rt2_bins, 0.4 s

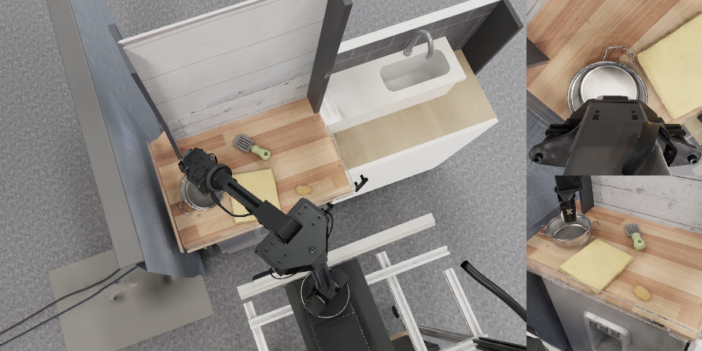R 293 150 71, 0 2 -100, -70 -72 -2, 33. Camera 42 108 975, 24 -9 -97, -34 -94 0

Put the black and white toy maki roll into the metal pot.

0 127 129 124 128 131 124 255
